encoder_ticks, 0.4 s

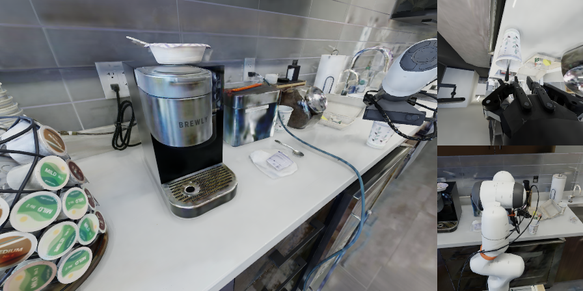R joints -14 2 -2 -135 -89 136 122, 537 -280 170, 27 -80 -53, 93 36 -6, 29. Camera 328 606 370, 73 -47 -50, -54 -84 1
1891,2070,2029,515,1036,3592,3438,29

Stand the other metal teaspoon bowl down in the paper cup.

1910,2009,2050,478,1191,3658,3223,30
